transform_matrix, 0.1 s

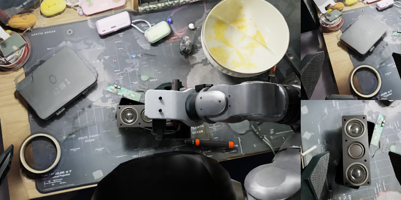R 170 -17 105, 13 61 -78, 98 -20 1, 74. L 164 283 181, 75 -30 -59, -36 -93 1, 82. Camera 104 6 719, 15 -3 -99, -19 -98 0
right matrix: 0.149 0.980 0.132 0.170 0.768 -0.199 0.609 -0.017 0.623 0.011 -0.782 0.105; gripper: 0.074
left matrix: 0.556 -0.364 0.747 0.164 -0.206 -0.931 -0.300 0.283 0.805 0.013 -0.593 0.181; gripper: 0.082

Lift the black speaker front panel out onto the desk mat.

right matrix: 0.143 0.983 0.112 0.169 0.771 -0.181 0.611 -0.008 0.621 -0.001 -0.784 0.105; gripper: 0.073
